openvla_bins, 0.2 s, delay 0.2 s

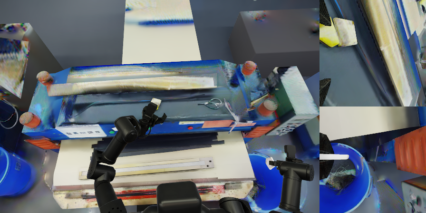R 753 376 1237, 4 16 99, 99 10 -6, 4. L -8 21 1194, 34 -37 86, 88 44 -16, 89. Camera 1450, -1 -46 -89

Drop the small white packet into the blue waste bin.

150 136 126 122 135 133 0 122 123 136 120 127 123 238
